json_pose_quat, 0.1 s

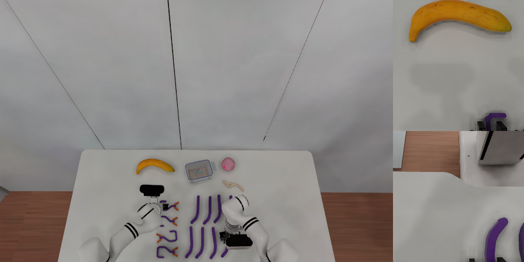R 279 -179 23, -21 -1 -98, -3 100 0, 35. L 438 129 16, 37 -2 -93, -5 -100 0, 22. Camera 67 -22 1351, 50 -1 -87, -1 -100 1
{"right": {"position": [0.279, -0.179, 0.023], "rotation": [0.103, 0.015, -0.995, 0.003], "gripper": 0.035}, "left": {"position": [0.438, 0.129, 0.016], "rotation": [0.003, 0.981, -0.023, 0.190], "gripper": 0.022}}

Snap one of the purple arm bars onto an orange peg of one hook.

{"right": {"position": [0.279, -0.177, 0.017], "rotation": [0.107, 0.015, -0.994, 0.003], "gripper": 0.023}, "left": {"position": [0.438, 0.128, 0.013], "gripper": 0.015}}
